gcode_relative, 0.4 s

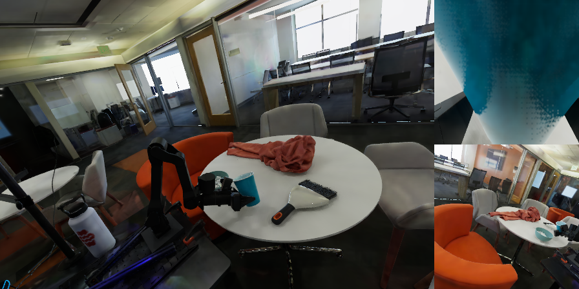R 326 -222 81, 78 -56 -27, -43 -80 42, 69. Camera -70 -669 589, 53 76 -38, 73 -63 -25

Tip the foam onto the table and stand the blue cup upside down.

G91 G1 X2.4 Y1.2 Z13.1 A-13.5 B7.3 C3.6 S66.9
